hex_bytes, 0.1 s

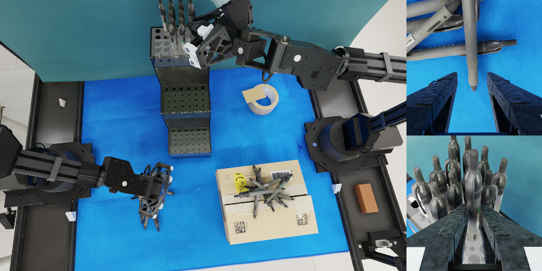R -21 378 358, -69 35 64, 68 0 73, 8. L -131 731 35, 3 100 0, 30 -1 95, 26. Camera 779, 0 96 29, 100 0 0

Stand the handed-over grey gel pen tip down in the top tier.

7E07FB80E800800800FFF7F07FC81C8057EF814833
